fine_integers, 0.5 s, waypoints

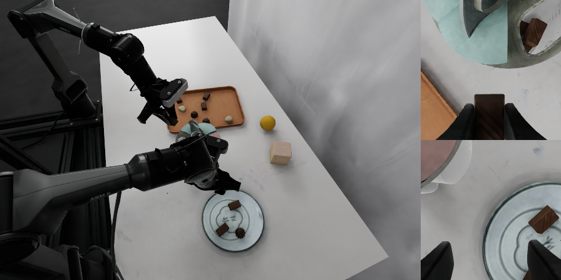R 358 -197 141, 19 19 -96, 78 -63 3, 53. L 307 24 169, 28 -25 -93, -74 -67 -4, 19. Camera 282 -425 681, 18 54 -82, 95 -32 0
35845,-19733,14089,-27289,-13151,-3975,5280,30676,2442,16919,27157,-12174,5488,1945

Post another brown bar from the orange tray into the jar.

40362,-22612,10923,-23429,-18420,-3940,5412,31052,-4815,19840,26228,-14019,6219,788
